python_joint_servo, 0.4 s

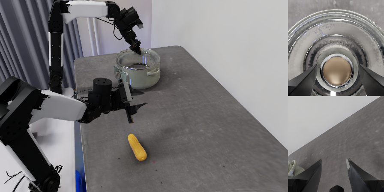R joints 42 83 38 32 25 46, 367 -72 174, 93 27 -26, 5 -78 -63, 35. L joints 2 100 95 -54 1 0, 441 318 184, 46 1 -89, 3 -100 1, 61. Camera 199 -708 692, 21 77 -61, 97 -26 0
right.servo_j([0.736, 1.445, 0.657, 0.551, 0.430, 0.806])
right.gripper.move(0.035)
left.servo_j([0.039, 1.753, 1.658, -0.945, 0.021, 0.008])
left.gripper.move(0.061)

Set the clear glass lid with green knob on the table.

left.servo_j([0.044, 1.752, 1.653, -0.929, 0.015, 0.004])
left.gripper.move(0.000)
